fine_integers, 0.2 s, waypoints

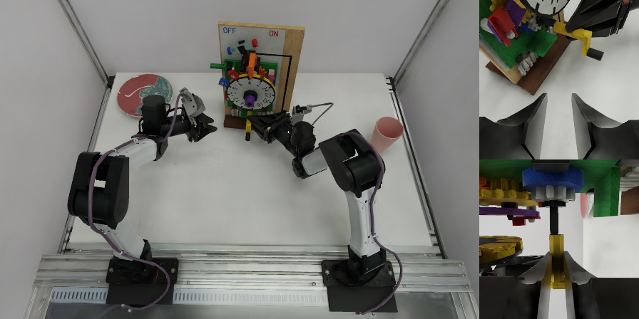R 450 -8 137, 75 66 0, 0 -1 -100, 15. L 416 123 156, 43 -88 -22, -90 -41 -13, 30. Camera -169 18 962, 49 2 -87, 1 -100 -1
44999,-820,13685,-14731,6549,-6651,1548,41643,12287,15622,16895,-12113,14620,2982

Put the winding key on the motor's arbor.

45120,-1062,13897,-14648,6590,-6810,0,41638,12287,15616,16901,-12107,14595,3018
